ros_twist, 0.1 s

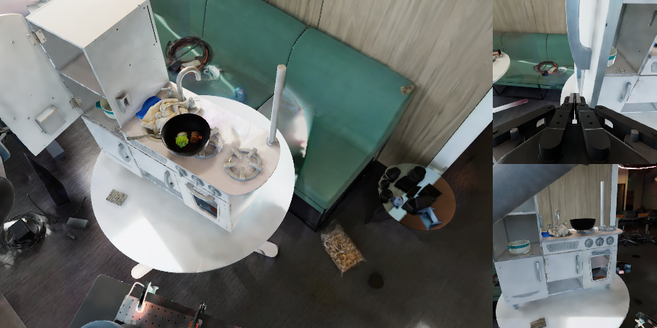R 481 739 505, 85 -25 -46, -28 -96 0, 1. Camera 52 -321 1535, 49 18 -85, 35 -94 0

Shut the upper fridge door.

twist: {linear: {x: -0.013, y: -0.035, z: -0.003}, angular: {x: 0.00, y: 0.00, z: 0.00}}
gripper: {position: 0.000}
